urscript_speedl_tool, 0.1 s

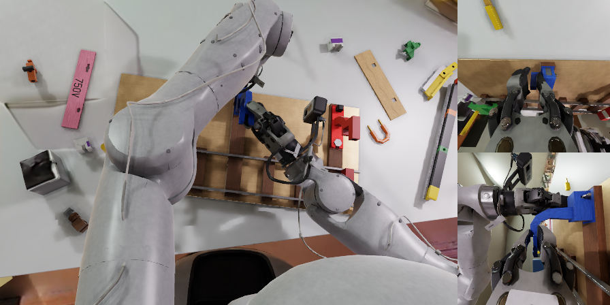R 147 734 281, -63 3 78, 1 100 -3, 13. L 117 809 360, -5 100 2, 99 6 -11, 12. Camera 868, 13 96 24, 99 -14 0

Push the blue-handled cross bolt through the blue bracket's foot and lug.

speedl(in_tool([0.000, 0.000, 0.000, 0.00, 0.00, 0.00]), a=5) # right
rq_move(255) # right
speedl(in_tool([0.020, -0.001, 0.011, 0.00, 0.00, 0.00]), a=5) # left
rq_move(238) # left
